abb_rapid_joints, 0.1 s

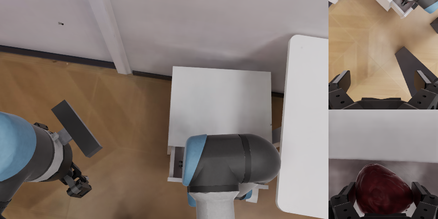R joints -169 1 101 -190 -95 185, 408 -54 -388, -1 -9 -100, -11 99 -9, 70. L joints -204 -117 117 -90 -90 18, 328 256 381, 0 0 -100, -67 -74 0, 85. Camera 320 69 989, 23 4 -97, 16 -99 0
T_ROB_R: MoveAbsJ [-169.1,0.6,101.2,-190.0,-95.0,184.9], vmax, fine, tool0;
T_ROB_R: g_MoveTo 69.8;
T_ROB_L: MoveAbsJ [-203.6,-116.8,116.9,-89.9,-89.7,18.5], vmax, fine, tool0;
T_ROB_L: g_MoveTo 84.9;

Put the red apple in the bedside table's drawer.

T_ROB_R: MoveAbsJ [-169.4,1.4,98.5,-185.2,-94.5,184.5], vmax, fine, tool0;
T_ROB_R: g_MoveTo 29.7;
